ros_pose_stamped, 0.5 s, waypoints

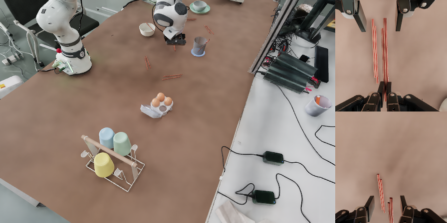R 415 -61 58, -22 37 -90, -86 -51 0, 48. L 357 28 61, -3 -3 -100, -86 -50 4, 8. Camera 848 -1139 871, -21 54 -82, 89 44 6
right_pose: {position: {x: 0.4148, y: -0.0615, z: 0.0582}, orientation: {x: -0.846, y: 0.484, z: 0.194, w: 0.109}}
right_gripper: {position: 0.0477}
left_pose: {position: {x: 0.3574, y: 0.0279, z: 0.0609}, orientation: {x: 0.867, y: -0.497, z: -0.006, w: 0.022}}
left_gripper: {position: 0.0079}

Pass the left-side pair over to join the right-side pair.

right_pose: {position: {x: 0.4158, y: -0.0591, z: 0.0571}, orientation: {x: -0.846, y: 0.484, z: 0.195, w: 0.110}}
left_pose: {position: {x: 0.3678, y: 0.0228, z: 0.0574}, orientation: {x: 0.868, y: -0.496, z: -0.002, w: 0.003}}
left_gripper: {position: 0.0073}
